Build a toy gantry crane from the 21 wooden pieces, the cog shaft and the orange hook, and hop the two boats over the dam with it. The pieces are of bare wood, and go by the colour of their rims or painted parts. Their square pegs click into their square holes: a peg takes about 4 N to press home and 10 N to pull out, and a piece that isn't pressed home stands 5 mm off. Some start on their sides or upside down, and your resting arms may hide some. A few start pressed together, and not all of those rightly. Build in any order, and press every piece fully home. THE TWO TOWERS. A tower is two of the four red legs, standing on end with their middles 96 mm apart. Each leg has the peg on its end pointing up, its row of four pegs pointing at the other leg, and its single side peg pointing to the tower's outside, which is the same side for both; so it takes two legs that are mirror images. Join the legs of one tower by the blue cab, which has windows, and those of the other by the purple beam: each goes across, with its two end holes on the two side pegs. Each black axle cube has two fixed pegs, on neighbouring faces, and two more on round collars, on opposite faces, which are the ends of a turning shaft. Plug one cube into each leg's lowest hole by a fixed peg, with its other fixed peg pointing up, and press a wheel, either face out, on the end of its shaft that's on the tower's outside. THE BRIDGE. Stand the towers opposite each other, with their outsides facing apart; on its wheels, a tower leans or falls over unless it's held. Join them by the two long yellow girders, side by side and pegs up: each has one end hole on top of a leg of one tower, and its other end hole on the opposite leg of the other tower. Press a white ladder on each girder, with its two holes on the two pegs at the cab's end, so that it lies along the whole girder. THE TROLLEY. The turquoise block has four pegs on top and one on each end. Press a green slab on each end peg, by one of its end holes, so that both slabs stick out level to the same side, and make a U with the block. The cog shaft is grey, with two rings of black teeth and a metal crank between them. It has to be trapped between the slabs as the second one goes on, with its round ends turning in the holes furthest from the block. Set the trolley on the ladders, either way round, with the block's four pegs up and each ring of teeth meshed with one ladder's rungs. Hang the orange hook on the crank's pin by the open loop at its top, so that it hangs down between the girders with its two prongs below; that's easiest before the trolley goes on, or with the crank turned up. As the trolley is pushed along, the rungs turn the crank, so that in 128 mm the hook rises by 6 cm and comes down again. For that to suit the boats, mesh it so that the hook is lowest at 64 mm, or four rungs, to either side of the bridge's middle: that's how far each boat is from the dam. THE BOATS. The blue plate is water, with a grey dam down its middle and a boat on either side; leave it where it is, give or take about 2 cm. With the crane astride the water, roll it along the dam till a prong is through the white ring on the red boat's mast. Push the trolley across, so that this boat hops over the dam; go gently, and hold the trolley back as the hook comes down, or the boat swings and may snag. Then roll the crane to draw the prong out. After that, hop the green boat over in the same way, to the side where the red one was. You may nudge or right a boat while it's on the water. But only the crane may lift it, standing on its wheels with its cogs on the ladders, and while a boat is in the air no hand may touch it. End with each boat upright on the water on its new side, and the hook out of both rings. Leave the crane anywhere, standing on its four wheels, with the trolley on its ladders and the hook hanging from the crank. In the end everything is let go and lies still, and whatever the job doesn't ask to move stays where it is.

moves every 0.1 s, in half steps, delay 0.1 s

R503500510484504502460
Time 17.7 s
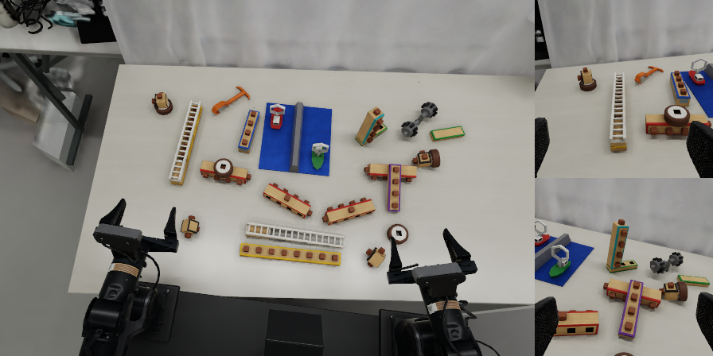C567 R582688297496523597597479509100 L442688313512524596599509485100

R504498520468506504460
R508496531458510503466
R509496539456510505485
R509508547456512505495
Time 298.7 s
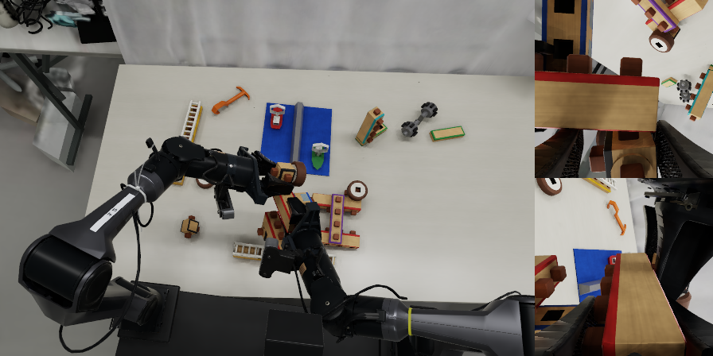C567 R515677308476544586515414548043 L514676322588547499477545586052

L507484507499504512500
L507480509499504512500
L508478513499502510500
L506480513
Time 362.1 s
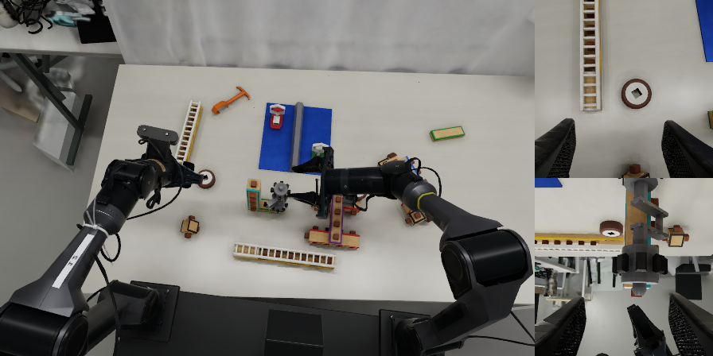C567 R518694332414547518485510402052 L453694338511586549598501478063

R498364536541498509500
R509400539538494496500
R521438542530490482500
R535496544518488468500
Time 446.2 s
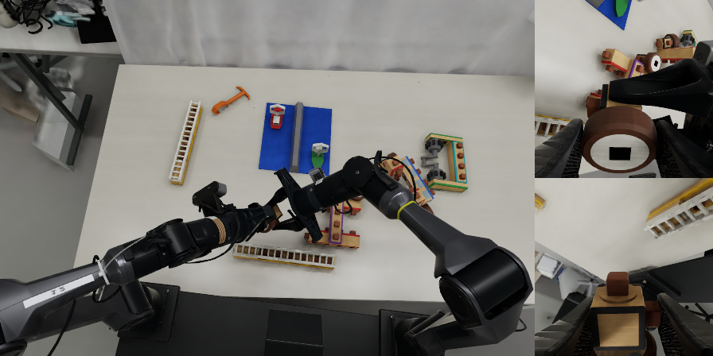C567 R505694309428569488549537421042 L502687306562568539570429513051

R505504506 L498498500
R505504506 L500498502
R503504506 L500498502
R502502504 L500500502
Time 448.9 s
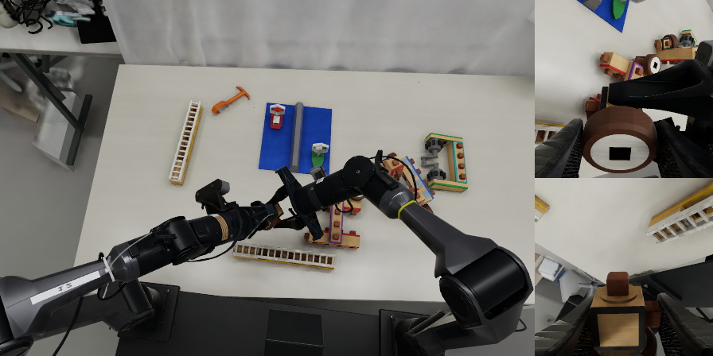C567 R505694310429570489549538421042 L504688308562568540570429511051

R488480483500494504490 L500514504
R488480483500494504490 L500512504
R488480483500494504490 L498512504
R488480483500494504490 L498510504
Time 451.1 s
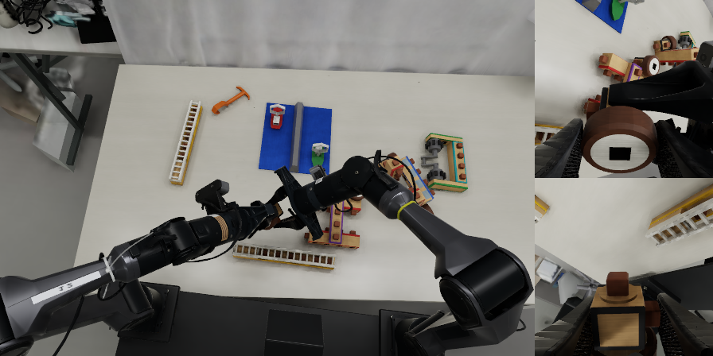C567 R505694310430571490549538422042 L504688308563567540569429511051

R505508506 L500494500
R503508506 L500496500
R502508504
R502508504 L500498498500502500521
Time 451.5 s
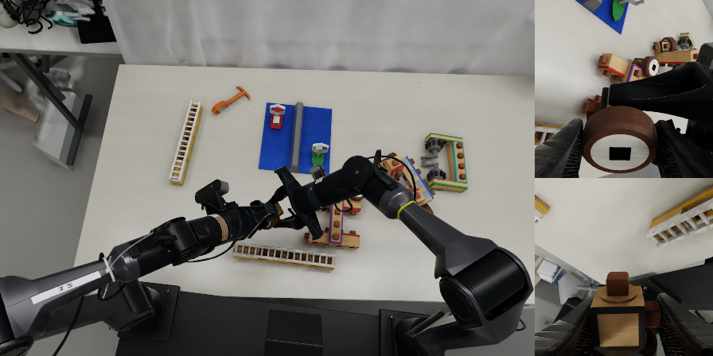C567 R505694310430571490549538422042 L504688308563567541569428512051

R502508504 L500498498500502500521
R505508506 L500500500500500500517
R510516515502504496490 L504494500
R512518517501506494490 L504492500498498496500
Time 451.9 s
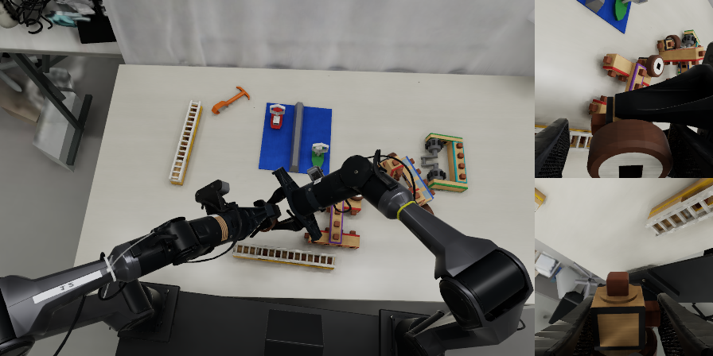C567 R504692308429569488550538422042 L503689308562568540571430510071

R512518515501506494490 L504492500
R510516515502504496490 L504492500
R510516515502504496490 L504492500
R510514513502504496490 L502492500
R507514511502504496490 L502492500
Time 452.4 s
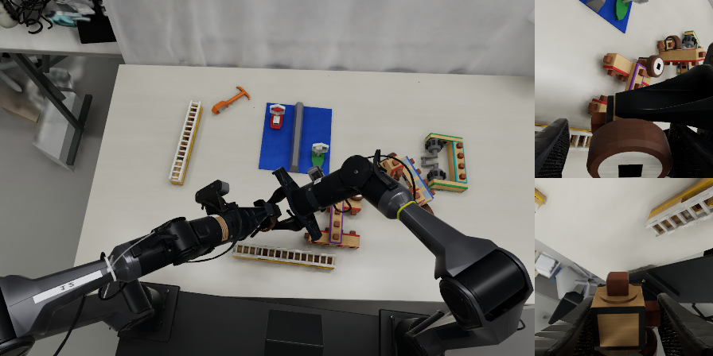C567 R504693308429569488550538422042 L503690308561568540570430511071

R505512509 L502494500
R505510507 L502494500
R503504506
R502502504
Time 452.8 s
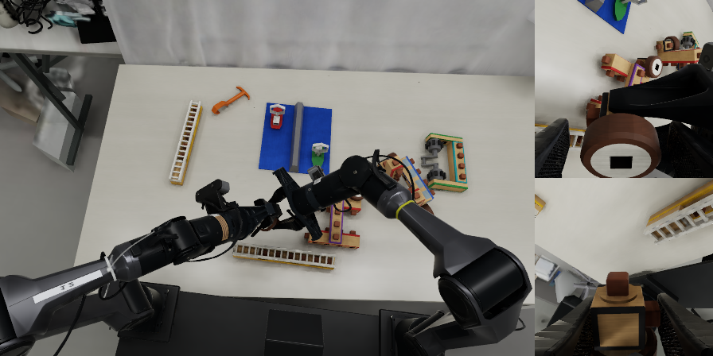C567 R505694309430571489551538422042 L503689308562568540570429511071

hold
hold
hold
hold
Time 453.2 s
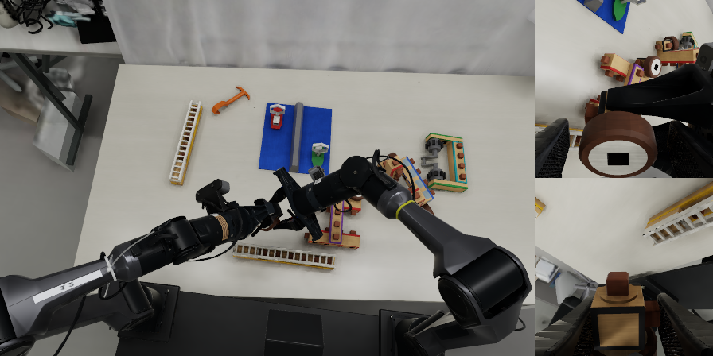C567 R505695309430571489550537422042 L504689308562567540570429511071

hold
L487488489
L474474481
R528494501509498491490 L465468476
R559492501516496482490 L461470474
R563492501518494480490 L471480479
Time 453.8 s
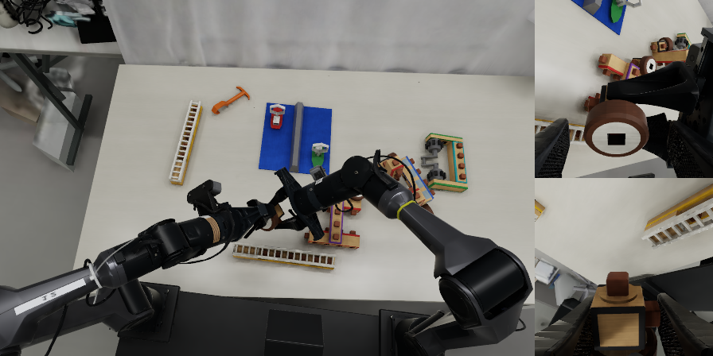C567 R507695310432573490552538423042 L500684306563566541569428511071

R570490498520492478490 L482492486
R578488495521492475490 L493500493
R570490494518492478490 L497502494
R574490496519492476490 L486490487
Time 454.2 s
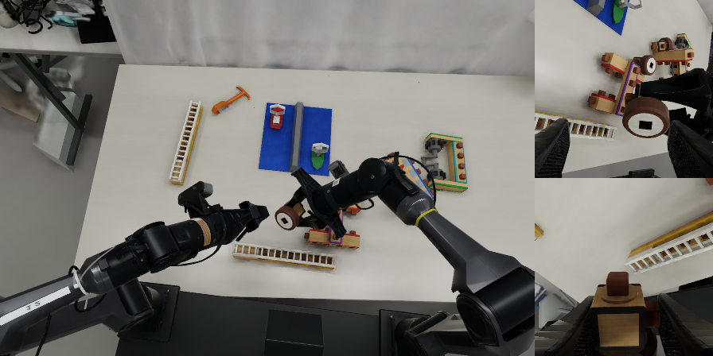C567 R521693310444583498560539430042 L497682304562567541569429511071

R580490495521492473490 L475476479
R570490494518492478490 L473476479
R574490496517492476490 L498498484499502512500
R580490495519492474490 L523518489503504524500
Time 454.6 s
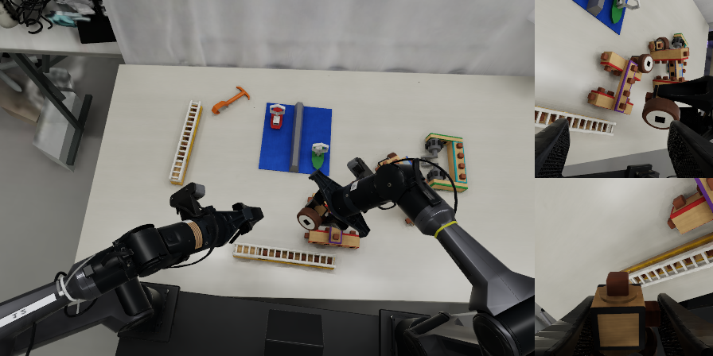C567 R532692310455589505567538436042 L494678302563567541569429510071

R570490496520492478490 L528522497505502524500
R566490496520492478490 L541536505507502527480
R566490496518490478490 L553548510509504529480
R570490498520490478490 L566556513512504531491
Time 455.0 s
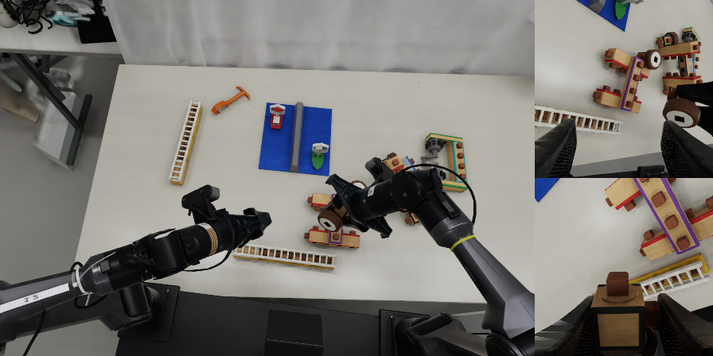C567 R543691310465593513573535442042 L501681302555572542578437507052

R552492498514492482490 L547542509508502521500
R552492498514492482490 L548544511509502523500
R558490497516492480490 L556544512511504525500
R568490498520492478490 L566552513511506529500
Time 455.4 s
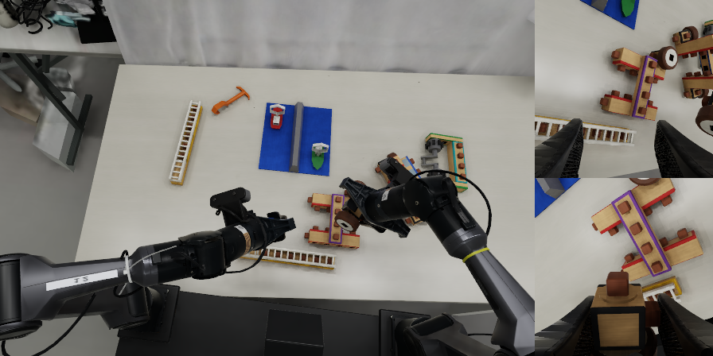C567 R552690310474595519578532447042 L511688303546577544585448503052

R552492498514492482490 L543542509509504523500
R552490500514492482490 L543542509511504523500
R559488501518492480490 L550546510511504527500
R571488502521492475490 L562554513514504531500
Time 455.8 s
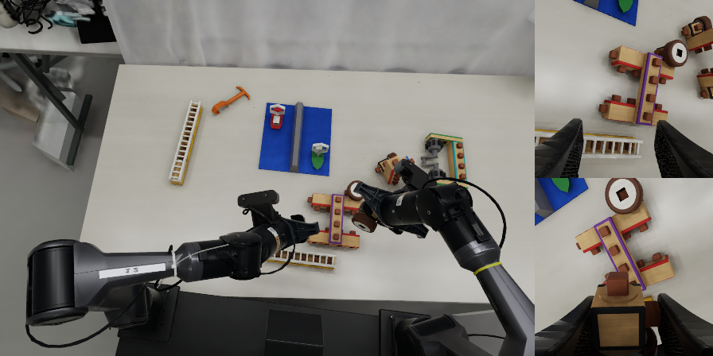C567 R562689309483595526583528451042 L520695305538580546591459498052

R551490502516492482490 L541542509511502523500
R551488506518492482490 L541542509511502523500
R559486505520492480490 L548546513511502527500
R569486506524492477490 L560552513514504531500
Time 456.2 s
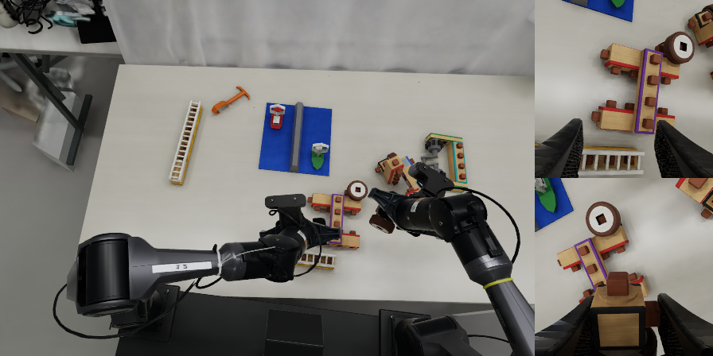C567 R571689309492594533587523456042 L530701307529582549595469495052

R551488506518492482490 L537540510511504525500
R551486508518492482490 L537542510511504525500
R559484507520492480490 L546546513513504529500
R569484506523490475490 L556552514514506533500
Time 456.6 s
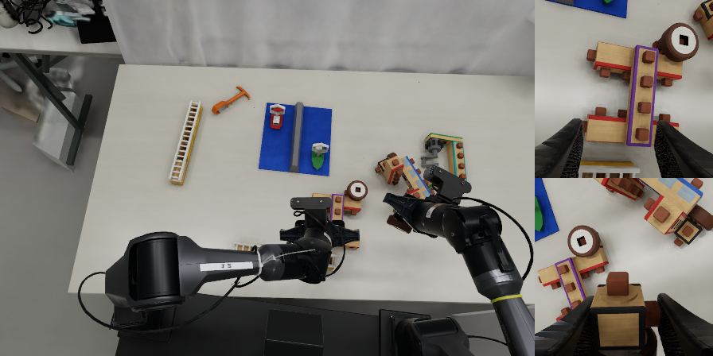C567 R579688309499592539589519459042 L537707308522583552598479493052

R577482507525488471490 L550560516514506533500
R575482507525488471490 L540558520513506529500
R569482508523490473490 L532554518511504523500
R545484507516492482490 L517536512508502517500
